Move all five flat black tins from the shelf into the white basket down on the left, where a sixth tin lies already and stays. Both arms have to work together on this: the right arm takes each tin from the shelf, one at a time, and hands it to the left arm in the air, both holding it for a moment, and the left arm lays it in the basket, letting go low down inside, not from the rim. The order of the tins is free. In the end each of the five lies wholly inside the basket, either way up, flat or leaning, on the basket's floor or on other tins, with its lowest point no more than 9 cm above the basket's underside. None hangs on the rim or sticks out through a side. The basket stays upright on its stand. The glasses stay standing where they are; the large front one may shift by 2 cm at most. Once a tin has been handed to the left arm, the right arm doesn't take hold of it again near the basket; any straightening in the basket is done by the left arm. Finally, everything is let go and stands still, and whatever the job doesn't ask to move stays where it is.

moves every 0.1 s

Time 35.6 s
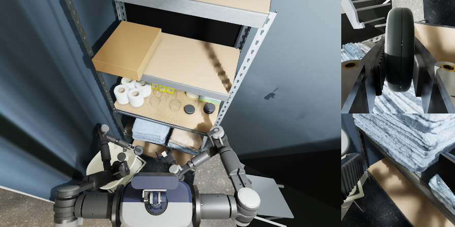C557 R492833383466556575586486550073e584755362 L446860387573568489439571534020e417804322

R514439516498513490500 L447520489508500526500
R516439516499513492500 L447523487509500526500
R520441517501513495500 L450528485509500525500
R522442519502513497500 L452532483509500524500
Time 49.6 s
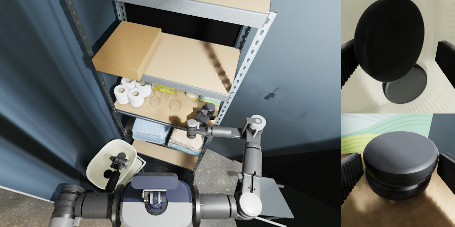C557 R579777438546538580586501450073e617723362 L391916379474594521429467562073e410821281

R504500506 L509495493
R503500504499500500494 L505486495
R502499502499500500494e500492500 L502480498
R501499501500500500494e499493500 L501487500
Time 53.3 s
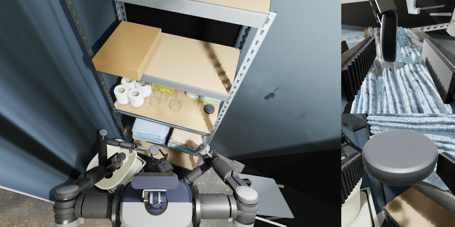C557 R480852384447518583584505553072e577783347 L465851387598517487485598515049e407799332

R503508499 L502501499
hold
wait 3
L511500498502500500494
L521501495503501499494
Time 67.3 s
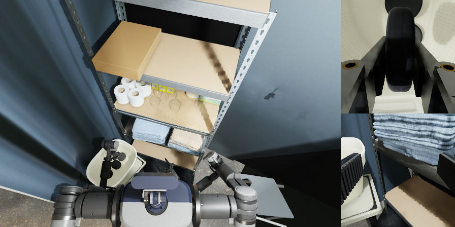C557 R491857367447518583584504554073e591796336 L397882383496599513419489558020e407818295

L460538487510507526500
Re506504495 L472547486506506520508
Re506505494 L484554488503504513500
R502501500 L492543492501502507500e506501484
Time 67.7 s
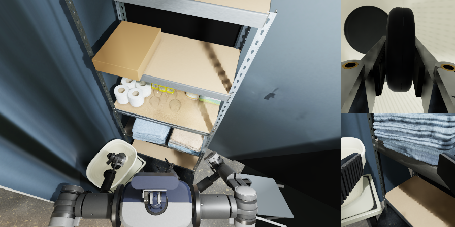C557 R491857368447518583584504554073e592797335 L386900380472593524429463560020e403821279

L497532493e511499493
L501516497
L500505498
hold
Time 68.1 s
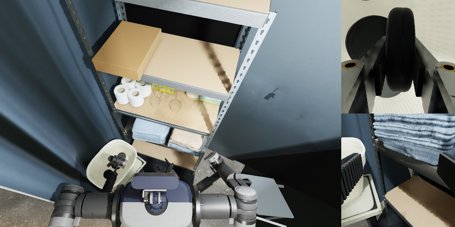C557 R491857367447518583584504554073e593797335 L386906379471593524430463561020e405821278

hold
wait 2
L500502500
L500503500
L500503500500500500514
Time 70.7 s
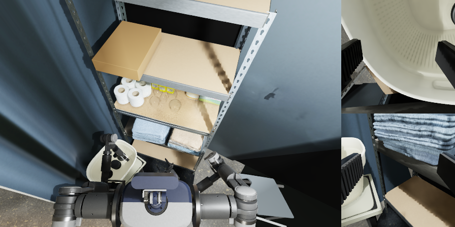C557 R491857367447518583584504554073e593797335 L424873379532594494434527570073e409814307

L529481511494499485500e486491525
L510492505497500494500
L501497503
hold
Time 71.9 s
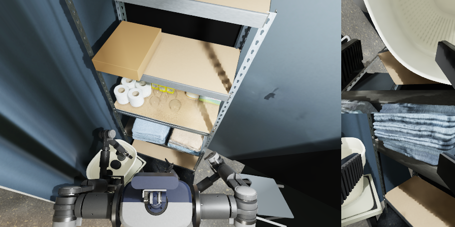C557 R491857367447518583584504554073e593797335 L429870381541591490437536568073e407812312

hold
hold
hold
hold
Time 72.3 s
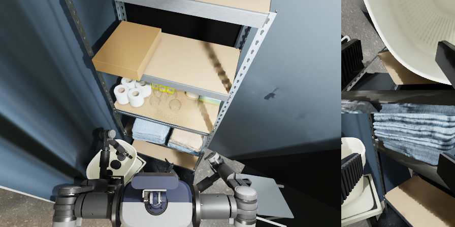C557 R491857367447518583584504554073e593797335 L429870381541591490437536568073e407812312

done
